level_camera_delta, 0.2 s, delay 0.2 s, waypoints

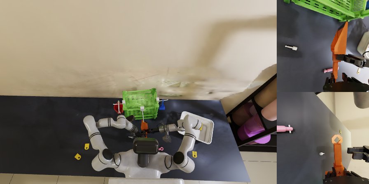R 59 1277 405, -87 50 2, -50 -87 2, 24. L 30 1237 355, 49 87 -9, 86 -47 19, 29. Camera 1422, -1 84 54, 100 1 0

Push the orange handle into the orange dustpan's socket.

R500500500500500500477 L499501507505503502499
